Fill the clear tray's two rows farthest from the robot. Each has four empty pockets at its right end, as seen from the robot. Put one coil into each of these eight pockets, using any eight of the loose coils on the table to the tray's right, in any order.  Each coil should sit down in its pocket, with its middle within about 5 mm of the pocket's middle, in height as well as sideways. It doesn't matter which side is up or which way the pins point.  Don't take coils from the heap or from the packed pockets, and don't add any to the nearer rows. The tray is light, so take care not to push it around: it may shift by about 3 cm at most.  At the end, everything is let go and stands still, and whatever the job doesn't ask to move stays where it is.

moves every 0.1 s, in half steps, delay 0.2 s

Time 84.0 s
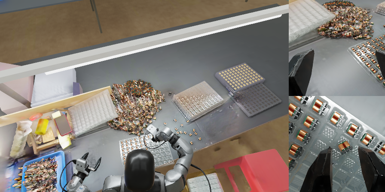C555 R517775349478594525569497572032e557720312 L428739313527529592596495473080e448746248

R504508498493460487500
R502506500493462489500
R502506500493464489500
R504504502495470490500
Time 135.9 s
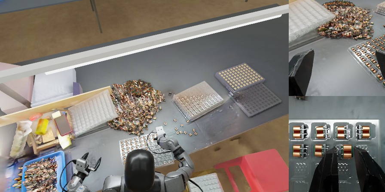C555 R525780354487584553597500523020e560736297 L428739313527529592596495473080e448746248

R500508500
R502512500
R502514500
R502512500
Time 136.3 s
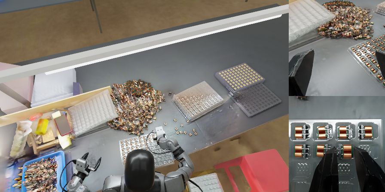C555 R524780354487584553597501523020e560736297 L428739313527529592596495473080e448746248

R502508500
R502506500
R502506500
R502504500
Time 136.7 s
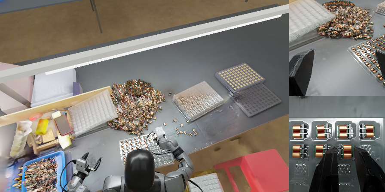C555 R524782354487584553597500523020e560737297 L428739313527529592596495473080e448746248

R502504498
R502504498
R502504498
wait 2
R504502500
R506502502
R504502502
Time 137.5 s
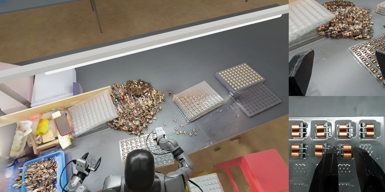C555 R525782354487584553597500523020e560737297 L428739313527529592596495473080e448746248

R504502502
R504500502500500498514
R504500502500500498510
R504502500500500498507
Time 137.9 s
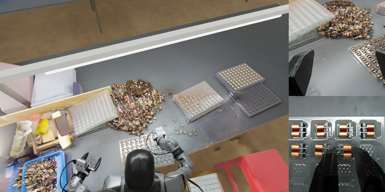C555 R525782354487584553597500523021e560737297 L428739313527529592596495473080e448746248

R506502500
R506502500
R506502500
R506498500
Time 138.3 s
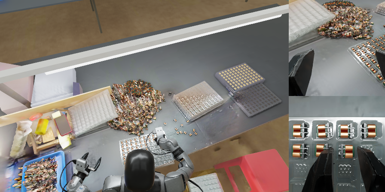C555 R524782354486584552597501524029e560737297 L428739313527529592596495473080e448746248

R506494500
R506482500
R500472500
R505464508500508504500
R515462515500516504500
R536466524500524504500
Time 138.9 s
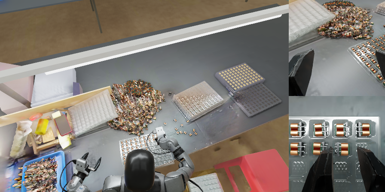C555 R526780354489585552597499523029e560736297 L428739313527529592596495473080e448746248

R550470531500530502500
R562478536500534502500
R565482540500538502500
R571486543500540504500
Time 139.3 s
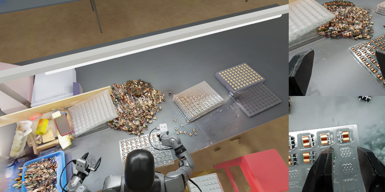C555 R532775358496585553600499509029e561734299 L428739313527529592596495473080e448746248

R571490543500542504500
R572494539500544502500
R566498536500544502500
R542498527502530502500
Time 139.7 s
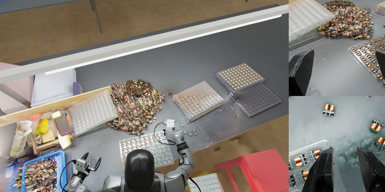C555 R543774364507585552599499488029e561732301 L428739313527529592596495473080e448746248

R535502522502528502500
R535502522502528502500
R529500522502526502500
R527502518502524500500
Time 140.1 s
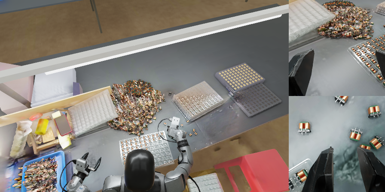C555 R553775369519585549594499466029e559731304 L428739313527529592596495473080e448746248

R521504515502522500500
R519504515502520500500
R513500513502516500500
R509502513502516500500
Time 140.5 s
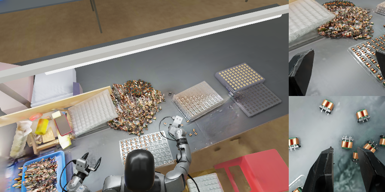C555 R558777371526585545588499452029e557730306 L428739313527529592596495473080e448746248

R509504513502518500500
R507504511502518500500
R507504509502514500500
R503502508502512500500
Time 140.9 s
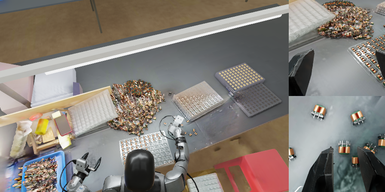C555 R560779372530586542583498444029e555729308 L428739313527529592596495473080e448746248

R499498508502506500500
R497496508
R497492508
R497492508
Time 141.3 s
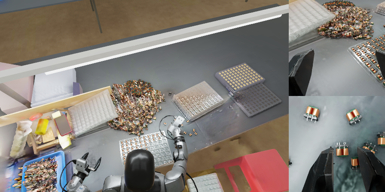C555 R561780372533586539579498438029e553729309 L428739313527529592596495473080e448746248

R495490508
R495492508
R495490508
R495492508
R495492508
R495492508
R495492508
R495492508
R495492508
R495492508
R495492508
R498494506
R498496504
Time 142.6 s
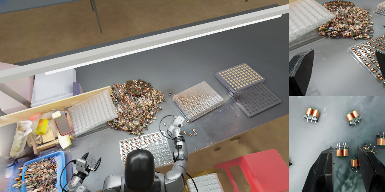C555 R561780373533586539578498438029e553729309 L428739313527529592596495473080e448746248

hold
hold
R500502502
R500506502502496500500
R500510502
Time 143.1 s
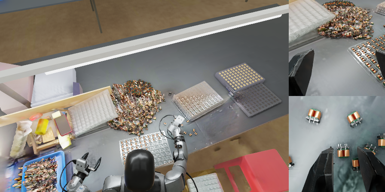C555 R561779373533585540579498438029e553729309 L428739313527529592596495473080e448746248

R500514500
R504516496
R500518496
R500520496
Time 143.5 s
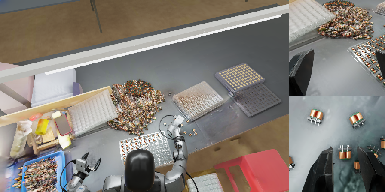C555 R561780374532585542579500439029e553729309 L428739313527529592596495473080e448746248

R502518496
R502514498
R500512500
R500510500
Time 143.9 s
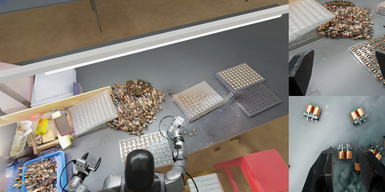C555 R561783373532585541579499439029e552729309 L428739313527529592596495473080e448746248

R500508500
hold
hold
R500500500
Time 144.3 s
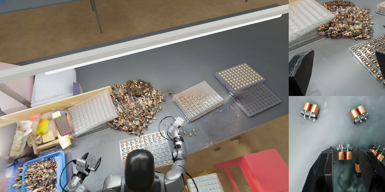C555 R561785373532585541579499439029e551729310 L428739313527529592596495473080e448746248

hold
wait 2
R500500500500500500471
R500500500500500500471
R500500500500500500484
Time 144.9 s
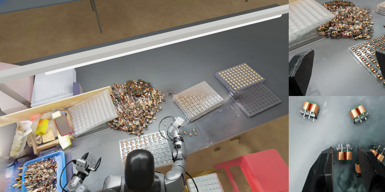C555 R561785373533585541579499439023e551729310 L428739313527529592596495473080e448746248

R500500500500500500484
R500500500500500500484
R500496500
R500492500
R500482500
R502474500
R496470496500494502490
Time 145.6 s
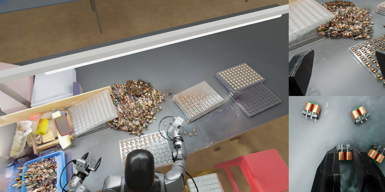C555 R561784374533585542580499440018e552729310 L428739313527529592596495473080e448746248

R489470489500486502490
R471470482500476502490
R455468479500470504490
R448472472500466504490
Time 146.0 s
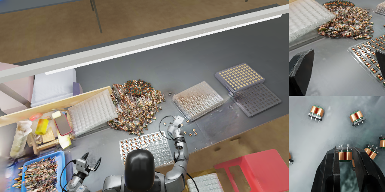C555 R561780373532585542582498443018e554730308 L428739313527529592596495473080e448746248

R444474470502464504490
R440482466502462502490
R440486466502460502490
R442494466500458502490
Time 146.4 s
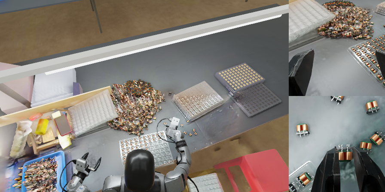C555 R551775367521585548593499462018e558733303 L428739313527529592596495473080e448746248

R446500466500458502490
R463502478500472502490
R471506480500474502490
R473510480498474502490
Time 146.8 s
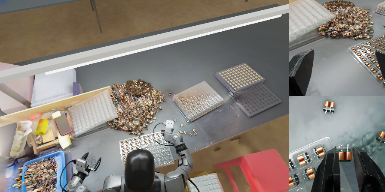C555 R541774362508585552599499485018e560734300 L428739313527529592596495473080e448746248

R479512483498476500490
R483514485500478500490
R487514487500480500490
R491514487500482500490
